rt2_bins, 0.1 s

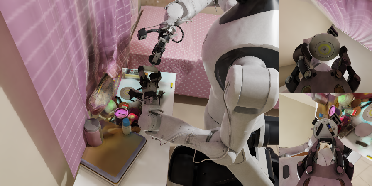R 332 -88 284, 20 78 -60, 26 -63 -73, 40. L 350 -53 262, 27 -82 50, 54 56 63, 94. Camera 174 754 936, 19 -68 -71, -97 -26 -1

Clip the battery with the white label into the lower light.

0 128 129 128 128 128 128 201 128 128 128 128 128 128 129
